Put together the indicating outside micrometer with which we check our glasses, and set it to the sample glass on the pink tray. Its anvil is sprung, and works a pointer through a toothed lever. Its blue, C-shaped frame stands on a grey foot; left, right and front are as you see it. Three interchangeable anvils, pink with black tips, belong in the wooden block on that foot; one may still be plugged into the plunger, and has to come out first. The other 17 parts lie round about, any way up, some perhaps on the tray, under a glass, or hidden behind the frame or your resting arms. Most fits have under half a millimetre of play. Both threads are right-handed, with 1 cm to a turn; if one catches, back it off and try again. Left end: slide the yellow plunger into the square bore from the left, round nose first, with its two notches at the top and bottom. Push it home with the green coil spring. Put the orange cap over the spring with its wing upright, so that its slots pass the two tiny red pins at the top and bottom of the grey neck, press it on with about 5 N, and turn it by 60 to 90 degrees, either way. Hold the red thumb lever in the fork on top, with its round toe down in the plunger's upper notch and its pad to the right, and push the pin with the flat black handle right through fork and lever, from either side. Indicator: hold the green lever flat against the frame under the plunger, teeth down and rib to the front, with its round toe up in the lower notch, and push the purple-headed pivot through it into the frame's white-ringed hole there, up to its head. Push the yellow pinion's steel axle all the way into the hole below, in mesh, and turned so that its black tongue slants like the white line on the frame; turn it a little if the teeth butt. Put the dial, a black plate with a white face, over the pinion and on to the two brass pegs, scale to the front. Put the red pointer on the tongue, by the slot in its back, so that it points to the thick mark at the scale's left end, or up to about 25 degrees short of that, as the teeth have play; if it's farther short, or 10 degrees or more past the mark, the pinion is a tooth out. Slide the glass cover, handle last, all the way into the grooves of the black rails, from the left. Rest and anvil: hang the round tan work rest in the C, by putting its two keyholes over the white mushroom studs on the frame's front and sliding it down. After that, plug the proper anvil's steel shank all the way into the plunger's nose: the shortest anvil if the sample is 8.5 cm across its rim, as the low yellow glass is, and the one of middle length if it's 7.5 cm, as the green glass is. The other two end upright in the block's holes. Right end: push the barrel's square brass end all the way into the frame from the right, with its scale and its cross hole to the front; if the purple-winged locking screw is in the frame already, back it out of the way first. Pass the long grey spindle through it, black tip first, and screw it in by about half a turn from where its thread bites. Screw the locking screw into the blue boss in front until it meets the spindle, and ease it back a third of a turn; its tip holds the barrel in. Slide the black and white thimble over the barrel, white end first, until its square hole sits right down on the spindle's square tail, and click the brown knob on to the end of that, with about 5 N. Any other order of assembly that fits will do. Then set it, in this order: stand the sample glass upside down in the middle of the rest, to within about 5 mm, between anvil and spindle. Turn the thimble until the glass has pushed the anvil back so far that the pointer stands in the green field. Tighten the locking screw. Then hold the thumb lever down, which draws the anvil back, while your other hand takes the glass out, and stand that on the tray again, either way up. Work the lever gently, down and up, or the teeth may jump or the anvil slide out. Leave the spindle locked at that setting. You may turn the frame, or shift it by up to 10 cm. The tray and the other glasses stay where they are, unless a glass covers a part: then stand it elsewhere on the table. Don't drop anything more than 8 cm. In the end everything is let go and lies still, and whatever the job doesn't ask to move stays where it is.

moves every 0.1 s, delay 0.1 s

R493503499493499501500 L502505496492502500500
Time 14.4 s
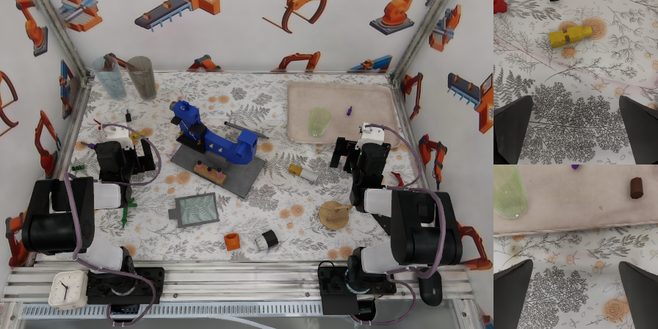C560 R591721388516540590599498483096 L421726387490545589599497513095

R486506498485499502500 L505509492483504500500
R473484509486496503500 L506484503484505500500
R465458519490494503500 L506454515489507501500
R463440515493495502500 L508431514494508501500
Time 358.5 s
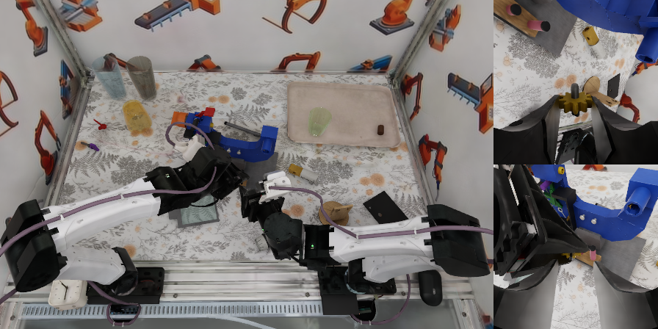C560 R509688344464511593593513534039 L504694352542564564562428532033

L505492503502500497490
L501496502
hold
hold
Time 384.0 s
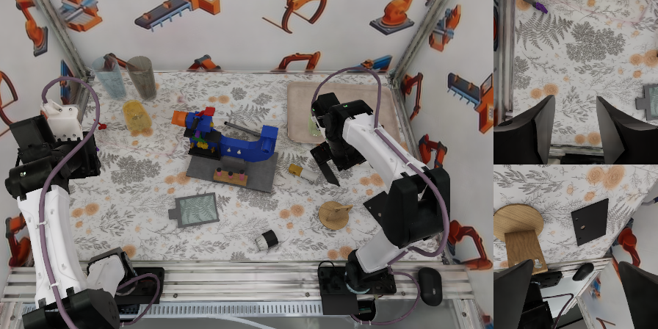C560 R583704359538592509585462536095 L411681354494571570600499509045

R524529495484490515500
R524531494485488517500
R523531493486489517500
R526531490488491517500
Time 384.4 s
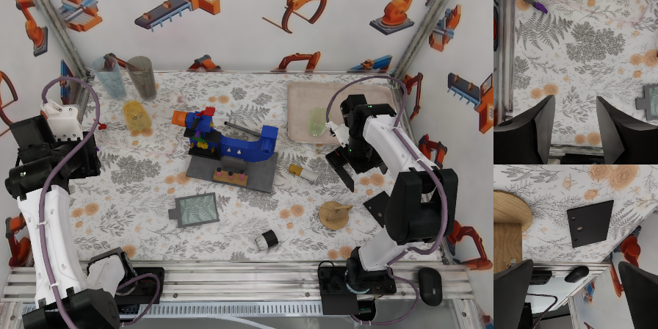C560 R593710357526597500587477543095 L411681354494571570600499509045

R525532488490491517500
R526532486490492517500
R521528489492493515500
R515526491491493510500
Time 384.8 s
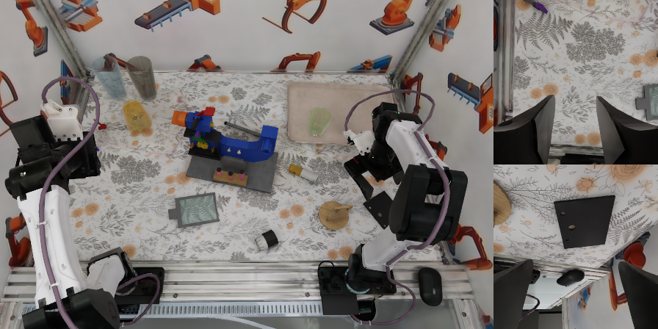C560 R606717352514599493588491546095 L411681354494571570600499509045

R510525491490494506500
R509524490489495503500
R509522489489497502500
R509519489490498501500
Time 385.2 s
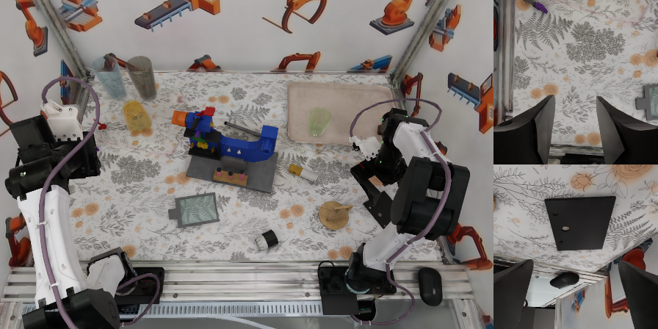C560 R608721351511599489587496549095 L411681354494571570600499509045

R510516489491498500500
R510515489491498500500
R510515489490498500500
R510516489490499500500
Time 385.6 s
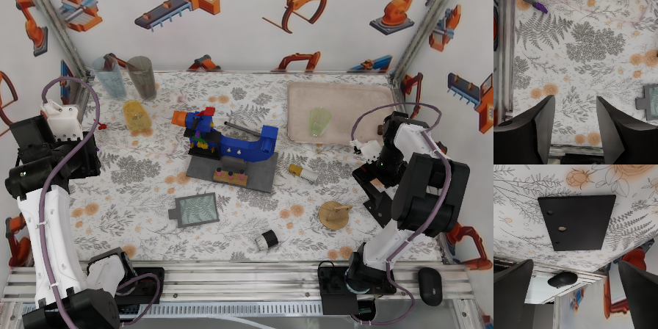C560 R611723350513598486587496549095 L411681354494571570600499509045

R509515488490499500500
R506513489491499500500
R504511490492498501500
R503510491493498501500
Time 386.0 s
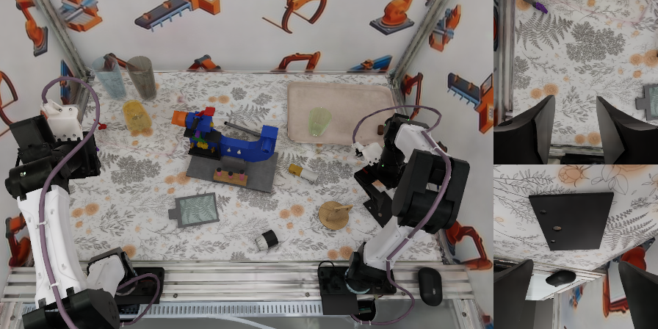C560 R612724349514598483587496549095 L411681354494571570600499509045

R502510491493498502500
R502510491493498502500
R502510491493498502500
R501508492494499502500
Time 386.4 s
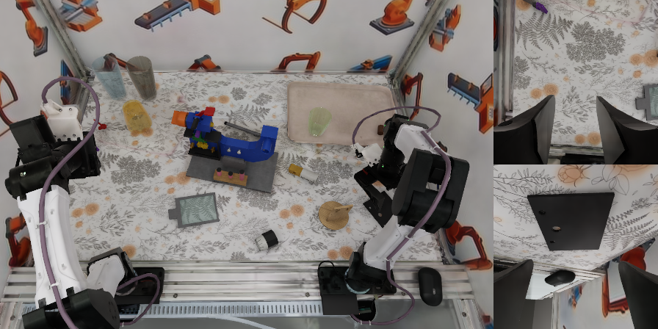C560 R613725349514597481587497549095 L411681354494571570600499509045

R501505495496499501500
R500501497
hold
hold
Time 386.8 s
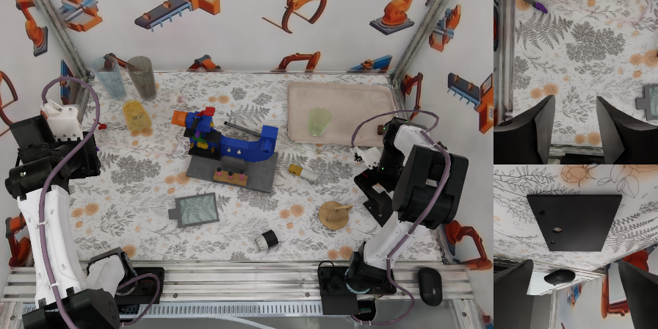C560 R613727347514597478586499551095 L411681354494571570600499509045

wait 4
R501504502501501499500
R503509506504501498500
R504515506505500497500
R504519507506500496500
R504515508506500497500
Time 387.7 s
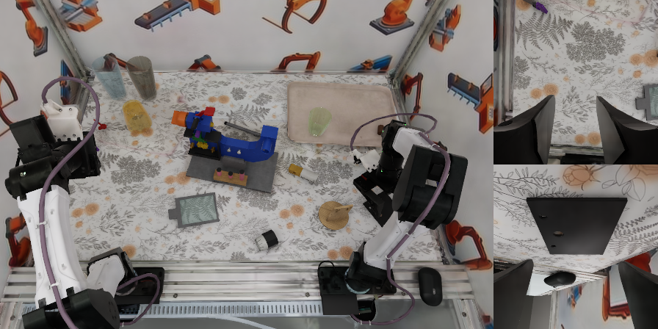C560 R613729346514596478586499551095 L411681354494571570600499509045

R503512507504500498500
R501510506503501499500
R501509503
R501509503501501499500
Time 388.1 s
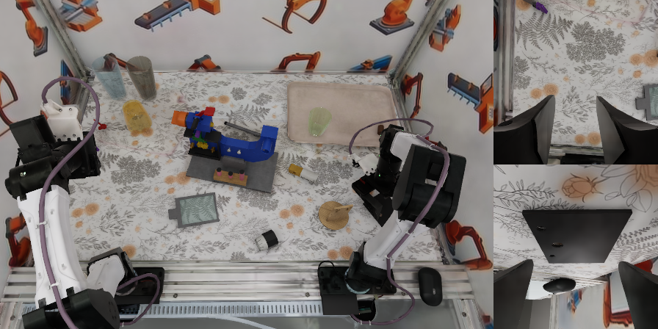C560 R613733345515596478586498551095 L411681354494571570600499509045

R502509504501501499500
R502510505500501500500
R502511504
R502510504500501500500
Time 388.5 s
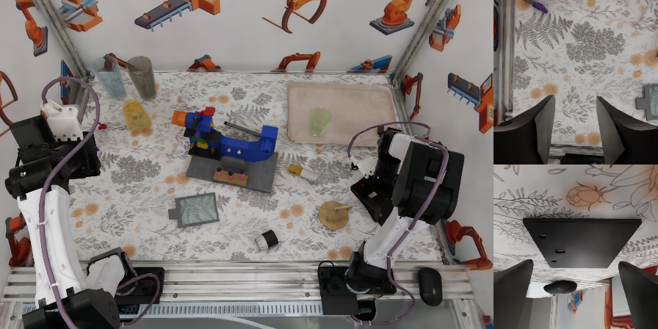C560 R613735344515596476586500551095 L411681354494571570600499509045

R502507505
R502504505
R502502506503501499500
R501502506503501499500
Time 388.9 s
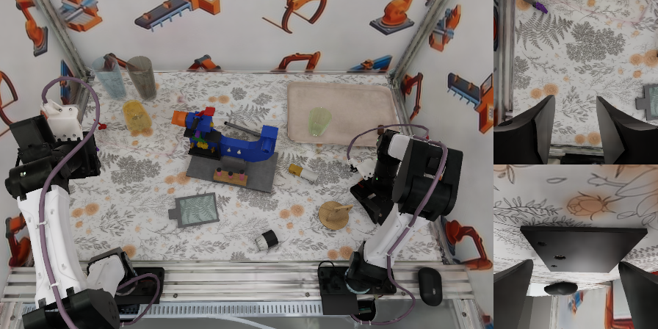C560 R613737344514595474586501551095 L411681354494571570600499509045

R501502506
R501502506503501499500
R501502506
R501501505
R500501502
hold
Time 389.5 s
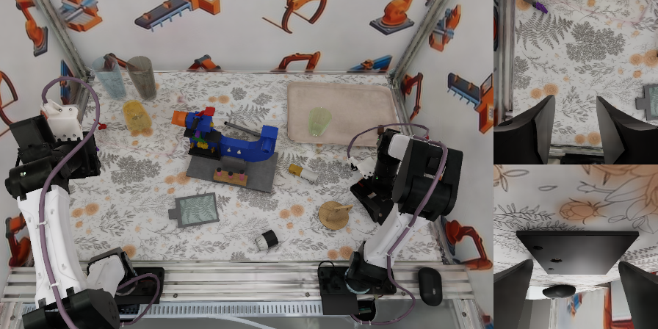C560 R614737345515596476586499551095 L411681354494571570600499509045

R499500500500501501460
R499500500500501501460
R499500499500501501460
R499500500500500501460
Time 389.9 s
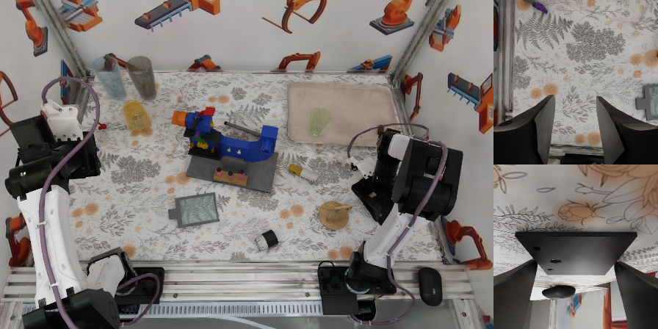C560 R614738346515596477586499551086 L411681354494571570600499509045

R499500500500500501460
hold
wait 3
R498493495497500501490 L515501499500496493515
R497485491495500501490 L530502498499492485515
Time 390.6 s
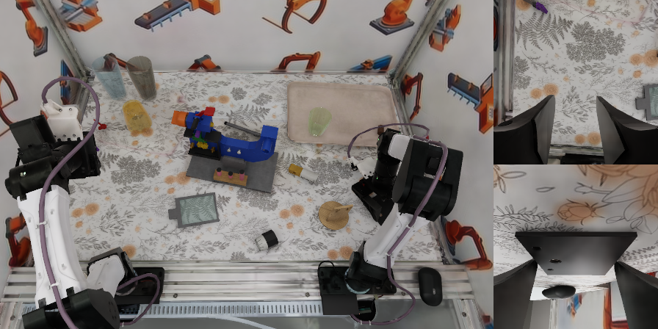C560 R614738345515596476586499551086 L411681354494571570600499510047

R497485491495500501490 L528502498499492486509
R492474489497505502490 L532503497499490484500
R488465489499509502490 L535503498499489483500
R486461490500511502490 L537503499499491483500
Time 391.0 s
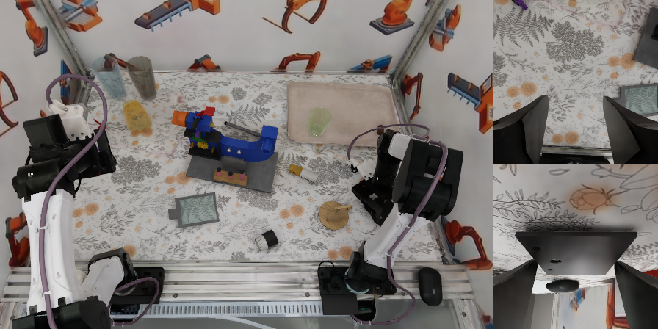C560 R613735343513595471587502549086 L421681355500571571598487514059

R484456490502514502490 L537501500499491483500
R481455487503516502490 L538501501500491483500
R478454484503517503490 L542501502500492483500
R475454482503518503490 L543499503502492482500
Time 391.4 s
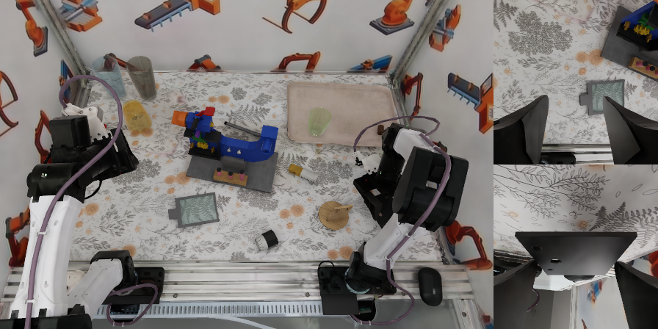C560 R609726341508596472593503537086 L435681354509571570594472516059

R474456482503518503490 L542495507503491482500
R473458480502519503490 L542493510504491482500
R479468484501514503490 L528492512505491486500
R478471487502514503490 L529492513505492486500
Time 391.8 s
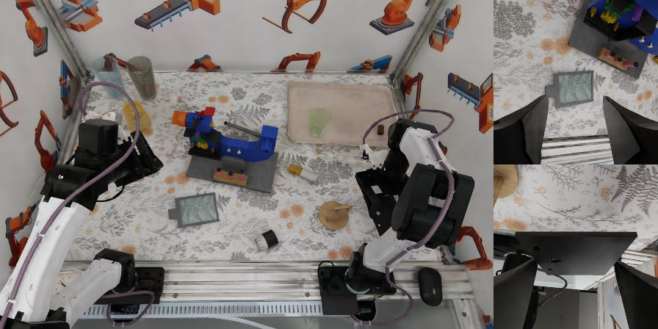C560 R603716336502597475598504521086 L449682353519570569589458518059

R477472490502514503490 L533492513505492485500
R474470491504516503490 L544491511505495483500
R479474493504513502490 L533492512505494486500
R478476494503513502490 L533493513504493485500
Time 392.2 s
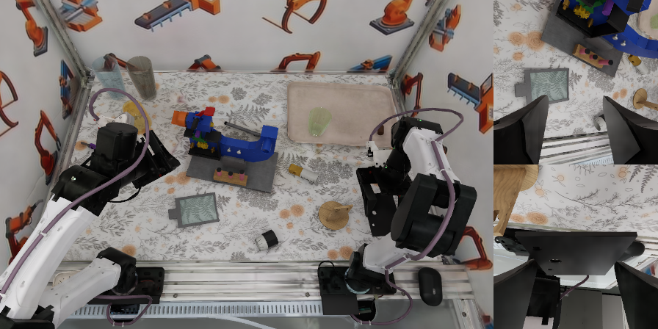C560 R598710334495597477600505504086 L461681353527566570581445519059

R475478496502514503490 L537493514504493484500
R472478499503515503490 L546493512504495482500
R477480499503512503490 L535492512504495485500
R476481500503512503490 L535491513504494484500
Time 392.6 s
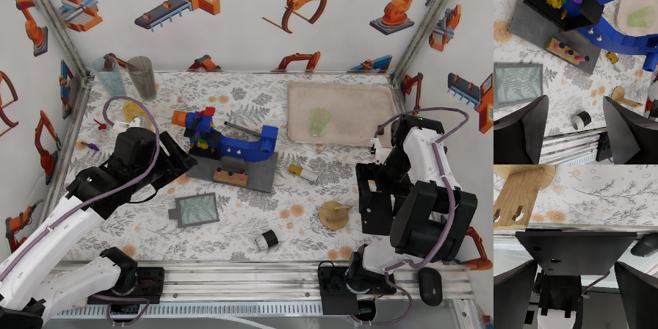C560 R593707333491597478599507491086 L471681353534562571575437520059

R475483502503514504490 L539489513504494483500
R472483504503515504490 L548489511504495481500
R477484503503512503490 L537491511504495484500
R476484505504513504490 L536489511504494483500
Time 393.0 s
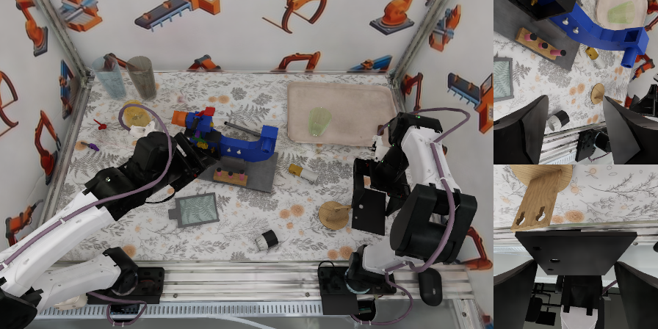C560 R588705335486597480597509478086 L482681353540558571566428521059

R474485506504514504490 L539488511504494482500
R471485509504515505490 L549488509504496480500
R476486507504511504490 L537490509503496484500
R476486509504513504490 L537489509503495483500
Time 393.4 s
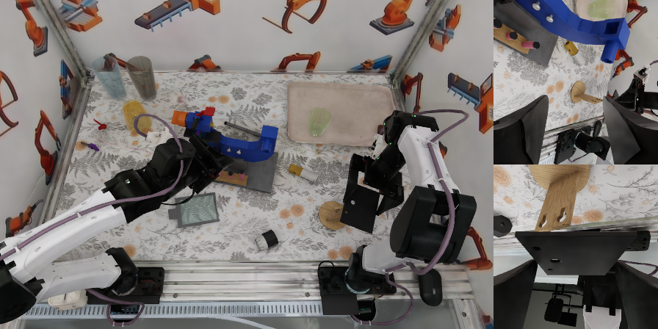C560 R582704336481597482593512465086 L494681353547552572556420522059

R475487511504514505490 L540486508503495481500
R471487513504516505490 L549488506503496479500
R477488512505511504490 L536490506503496483500
R472488515503514506490 L528499502501498490500
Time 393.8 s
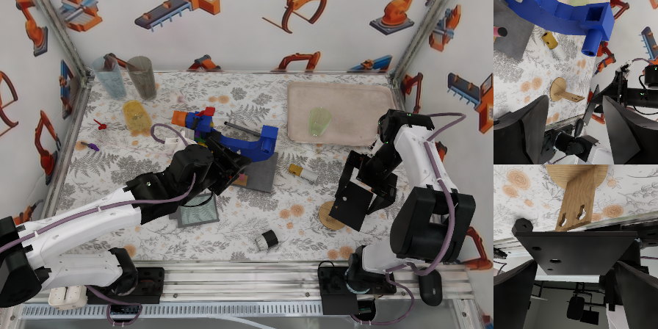C560 R576703338476595483587514452086 L505681352552546572545414522059

R467487518502518507490 L523508498500501496500
R460486521500522509490 L519509497
R457486522498524510490 L513506499
R457486522496525510490 L508499502501499497500
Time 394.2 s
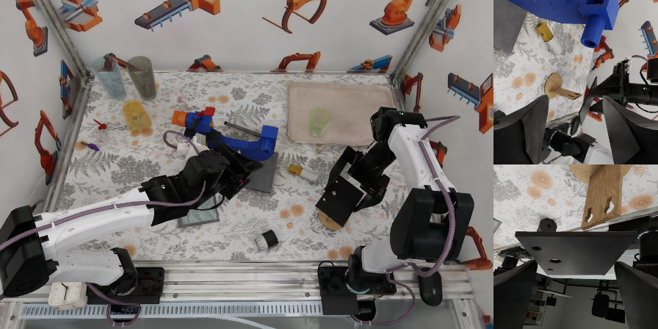C560 R568702340469594485576515437086 L511684351554546570544413523059

R456486522494525511490 L507496503502499497500
R456485521493524511490 L507496503502499497500
R457484521492524511490 L505497503502499497500
R457482520490524511490 L503498503
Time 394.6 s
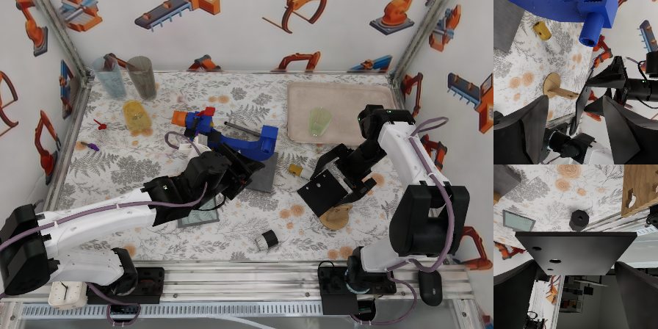C560 R557700344459590485559513420086 L512684351555545571543412522059

R457481519489523511490 L501499502
R457481517488523511490
R458481516487522511490
R460480514487521511490 L500502499
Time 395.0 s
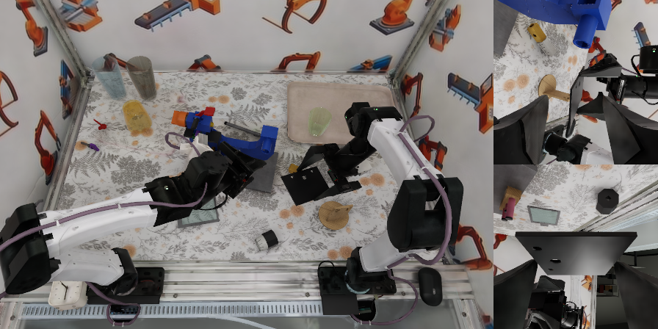C560 R547698348450585482538504408086 L512683352555543572541411522059

R463481513488518510490 L500502499
R468482512490515509490 L500502499
R472483510492511508490
R475484508494508507490
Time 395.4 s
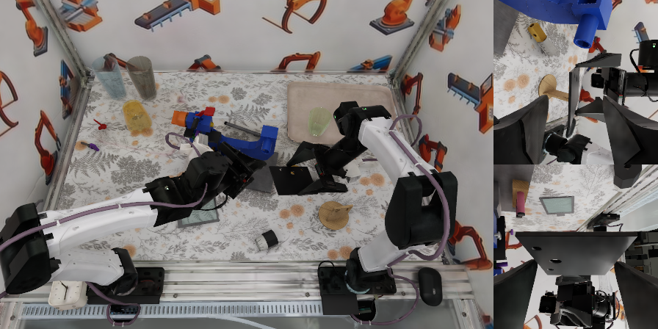C560 R538696351442579480520490403086 L513683352555543572541411522059

R477485505496506507490
R479485504497505507490
R480486503497504507490
R480486503497503506490
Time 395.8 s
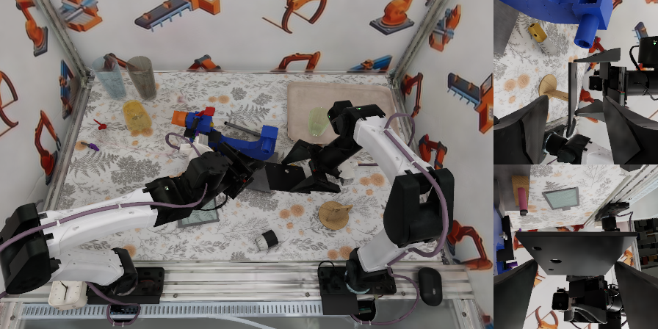C560 R535695351439577479515484402086 L513683352555543572541411522059

R480487503497502506490
R483487503499501506490
R487487503501501506490
R489487502502500506490
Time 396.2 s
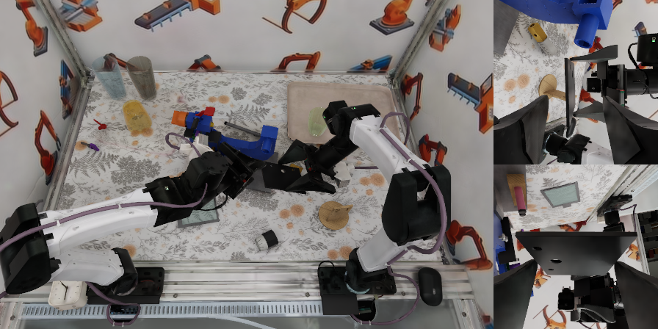C560 R532695352438575476512479403086 L513683352555543572541411522059

R489487502503499505490
R490487502503499505490
R490488502503499505490
R491489501503499505490
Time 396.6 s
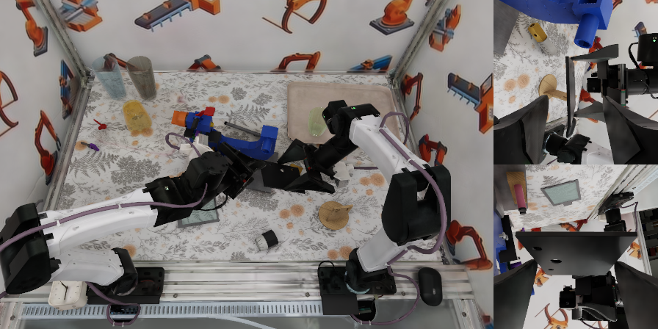C560 R531694352437574477511479403086 L513683352555543572541411522059

R494492501503499503490
R497494501
R499496501
R500497500
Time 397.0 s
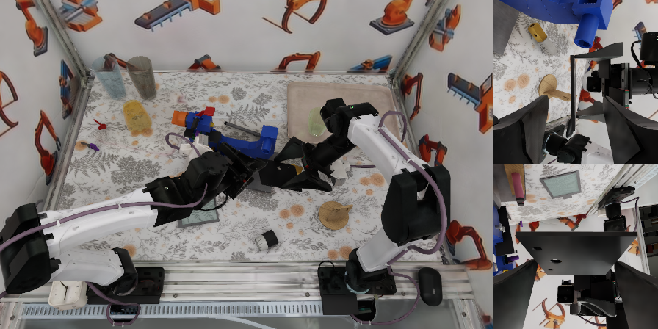C560 R529692352435572477513481403086 L513683352555543572541411522059

hold
R500498499
hold
hold
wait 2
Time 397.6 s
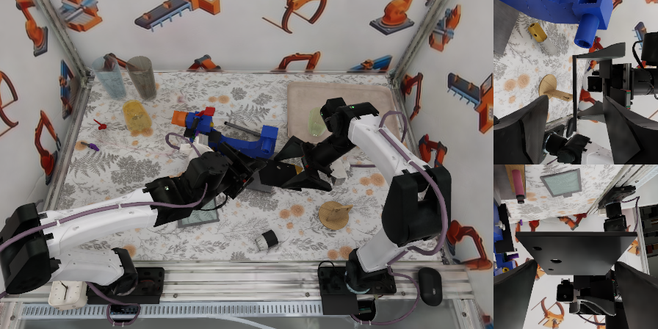C560 R529692352435572478513482403086 L513683352555543572541411522059

hold
hold
L503500503501501499460
L507499507504503497460
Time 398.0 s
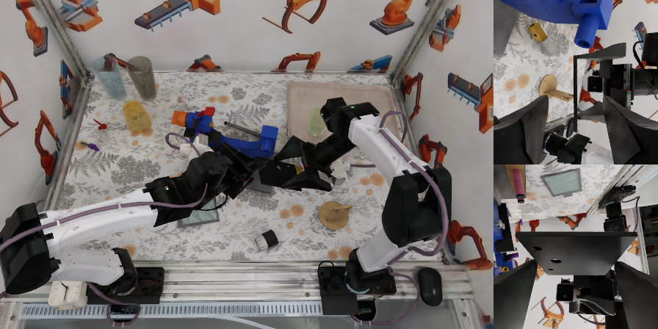C560 R529692352435572478513482402086 L513683352555543572541411522052

L506502509503502498474
L506501510503501498500
L504496508503501498500
L504495509503501499500
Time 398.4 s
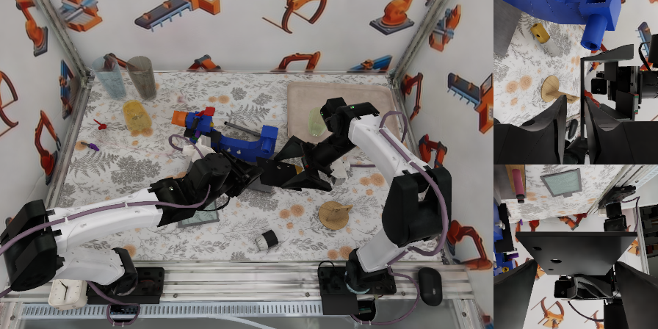C560 R529692352435573478513482402086 L514686352555543571541412522019

L505495510
L506497511502501500500
L506497512
L505496512
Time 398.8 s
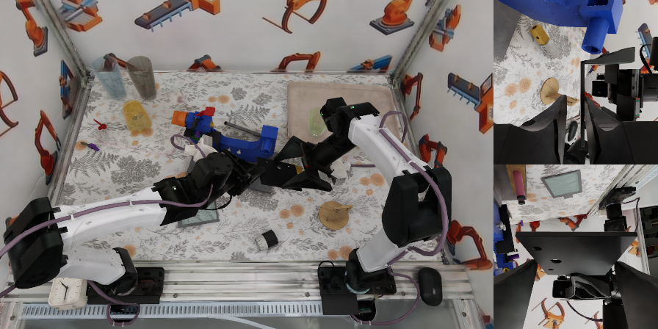C560 R529692352435573478512482402086 L515687354555543572541412522019

L504495510
L503494508
L502493507
L502492506
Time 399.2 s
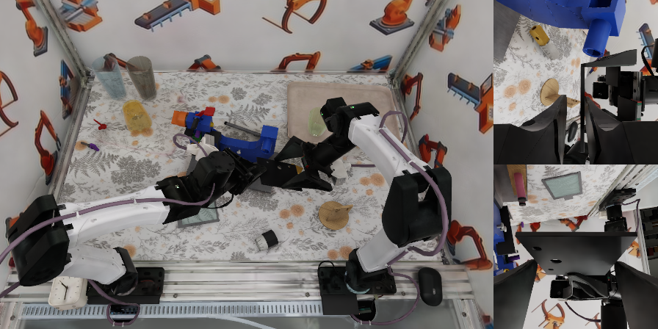C560 R530692352436574478512482402086 L516688355555543571541412522019

L502492506
L502493506
L502493505
L501493503
L501494501
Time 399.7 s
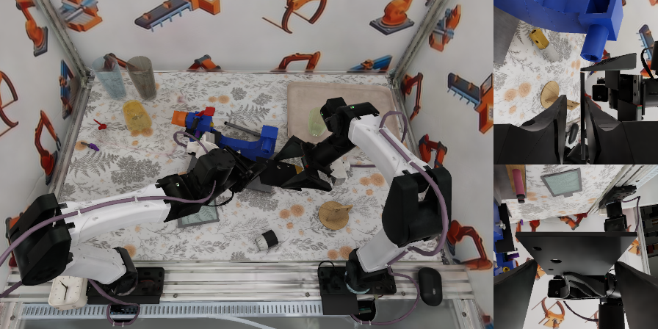C560 R529692352435572478512482402086 L516688356555543572542412521019

R502502500 L502495500
R502502500 L501496500
R502502499 L501497500
R502502499
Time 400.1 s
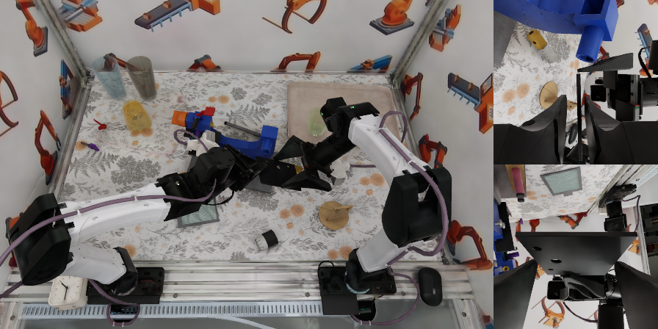C560 R529691352434572478513482403086 L516687357555542572542411520019

R502502499 L500499500499499500481
R502502499 L500499500499499500481
R502502500 L500500500499499500493
R502502500 L499502499
